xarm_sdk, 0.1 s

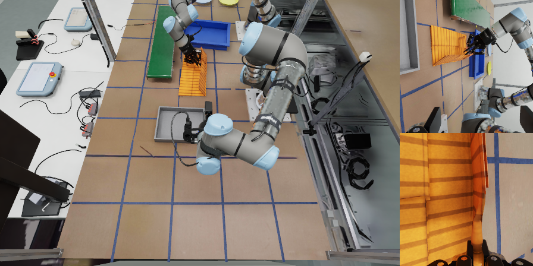R 430 103 81, -56 6 -82, -82 4 57, 12. L 407 640 311, -1 -94 -34, 0 -34 94, 88. Camera 469 1155 1027, -4 -49 -87, -100 1 4
right.set_servo_cartesian([429.6, 103.0, 81.3, 145.6, 1.8, -93.7])
right.set_gripper_position(114)
left.set_servo_cartesian([406.6, 640.1, 311.0, 110.1, 0.0, -0.4])
left.set_gripper_position(850)

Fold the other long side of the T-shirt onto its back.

right.set_servo_cartesian([436.2, 101.9, 75.0, 143.4, 2.1, -93.9])
right.set_gripper_position(5)
left.set_servo_cartesian([406.7, 640.1, 311.0, 110.0, 0.0, -0.4])
